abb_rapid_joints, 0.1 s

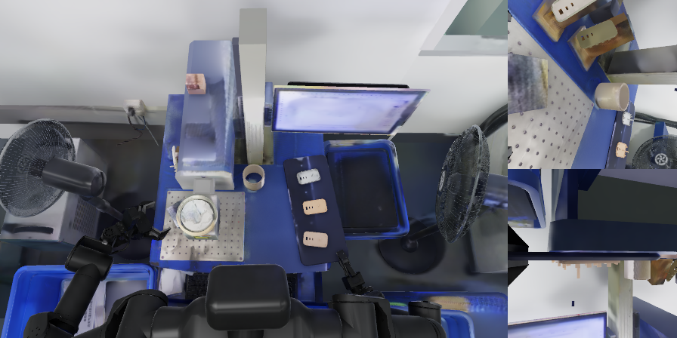R joints -1 -56 80 -73 28 12 -78, 230 -329 -6, 93 38 0, 0 0 100, 7. L joints 28 57 1 -98 31 -6 -41, 350 311 98, 50 -71 -50, -82 -57 0, 106. Camera 61 -22 1340, 35 1 -94, 1 -100 -1
T_ROB_R: MoveAbsJ [-1.1,-56.0,79.8,-73.0,28.4,12.1,-77.8], vmax, fine, tool0;
T_ROB_R: g_MoveTo 7.3;
T_ROB_L: MoveAbsJ [28.1,57.0,1.1,-98.1,31.1,-5.7,-41.4], vmax, fine, tool0;
T_ROB_L: g_MoveTo 106.5;

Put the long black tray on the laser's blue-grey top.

T_ROB_R: MoveAbsJ [-1.0,-56.0,79.4,-73.1,28.6,12.1,-77.6], vmax, fine, tool0;
T_ROB_R: g_MoveTo 0.0;
T_ROB_L: g_MoveTo 106.4;
